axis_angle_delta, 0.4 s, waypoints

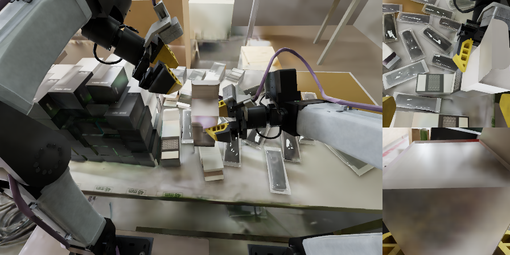R 285 -20 201, 3 98 -21, 99 0 13, 48. L 337 68 308, 10 -76 -64, -98 -20 8, 94. Camera -17 -1 550, 62 7 -78, 6 -100 -4

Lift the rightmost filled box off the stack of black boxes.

right position: -5.1 3.7 -2.1; rotation: 0.08 1.00 -0.03 4.8; gripper: 4.3
left position: 0.0 2.4 1.4; rotation: 0.42 -0.01 0.91 15.5; gripper: 9.4
